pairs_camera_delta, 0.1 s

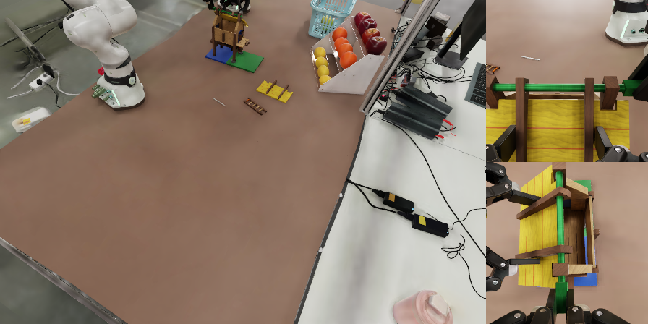R -157 -767 1287, 21 66 73, -41 73 -54, 12. L -66 -739 1323, -35 94 4, -92 -35 19, 80. Camera 862, 6 -57 -82

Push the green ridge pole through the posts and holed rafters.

R: position x=+9 y=+2 z=-1 rotation rx=-0.2 ry=-0.1 rz=+0.4 grip=-12 | L: position x=+0 y=+0 z=+0 rotation rx=+0.1 ry=+0.1 rz=+0.0 grip=+1
